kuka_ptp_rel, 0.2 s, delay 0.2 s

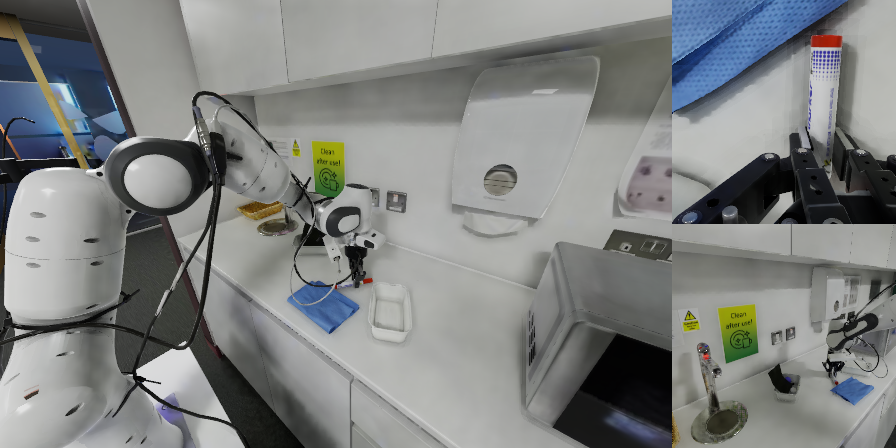R joints -5 22 -3 -108 3 129 26, 623 -81 13, 0 0 -100, 57 82 0, 19. Camera 124 -474 529, 65 63 -42, 68 -73 -3

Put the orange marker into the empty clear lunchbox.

PTP_REL {A1 -1.06, A2 -1.56, A3 0.53, A4 0.74, A5 -0.41, A6 -2.39, A7 -7.47}
GRIP(0.3)
